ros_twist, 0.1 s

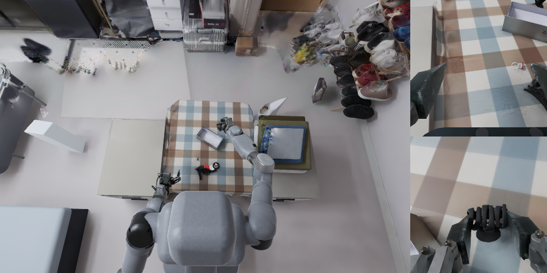R 701 -119 68, 54 26 -80, 35 -93 -7, 41. L 311 201 230, 82 -15 -55, -17 -99 1, 88. Camera 63 1 1528, 34 0 -94, 3 -100 1

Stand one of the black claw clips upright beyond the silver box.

right_twist: {linear: {x: 0.001, y: 0.000, z: -0.035}, angular: {x: 0.00, y: 0.00, z: 0.00}}
right_gripper: {position: 0.031}
left_twist: {linear: {x: 0.000, y: 0.000, z: 0.000}, angular: {x: 0.00, y: 0.00, z: 0.00}}
left_gripper: {position: 0.088}
